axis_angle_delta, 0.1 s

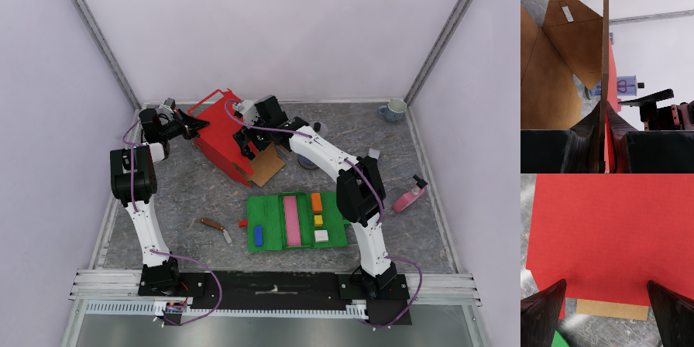R 431 67 150, 41 62 -67, 81 -58 -4, 86. L 532 234 137, 60 -79 -9, -7 -17 98, 3. Camera -153 -5 970, 50 4 -87, 2 -100 -4

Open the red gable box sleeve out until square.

right position: -0.1 -0.2 0.4; rotation: -0.05 -0.62 -0.78 0.5
left position: -0.8 2.9 3.0; rotation: 0.14 -0.66 0.74 7.5; gripper: 0.0
